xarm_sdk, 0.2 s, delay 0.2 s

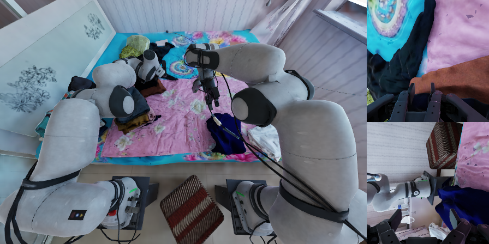R 440 -161 218, -89 -23 -40, 39 11 -92, 89. L 911 284 86, 55 15 -82, -83 -7 -56, 35. Camera 75 5 715, 48 3 -88, 3 -100 -2
right.set_servo_cartesian([440.1, -161.2, 217.6, -113.7, -0.7, 104.8])
right.set_gripper_position(847)
left.set_servo_cartesian([910.9, 284.3, 85.6, -145.9, 4.9, -82.1])
left.set_gripper_position(330)

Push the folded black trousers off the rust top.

right.set_servo_cartesian([466.7, -166.9, 216.1, -113.5, -0.3, 87.1])
right.set_gripper_position(850)
left.set_servo_cartesian([905.5, 324.0, 85.6, -148.0, 5.2, -78.1])
left.set_gripper_position(327)
